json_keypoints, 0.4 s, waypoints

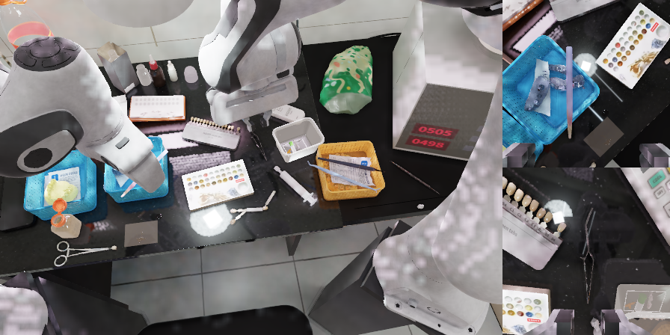R 359 -137 79, -36 -7 -93, 27 -96 -3, 20. L 229 135 164, -1 0 -100, -70 -72 1, 77. Camera -110 -60 728, 48 -6 -88, -14 -99 -1
{"right": {"points": [402.2, -128.3, 191.2, 354.0, -117.6, 80.0, 364.6, -156.0, 78.9]}, "left": {"points": [230.1, 135.7, 283.7, 195.8, 100.5, 164.0, 263.1, 169.8, 163.3]}}

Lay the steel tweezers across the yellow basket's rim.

{"right": {"points": [403.3, -128.5, 124.0, 355.0, -116.9, 12.8, 366.0, -157.1, 11.6]}, "left": {"points": [230.1, 135.5, 283.7, 195.2, 100.0, 164.0, 263.5, 170.3, 163.4]}}
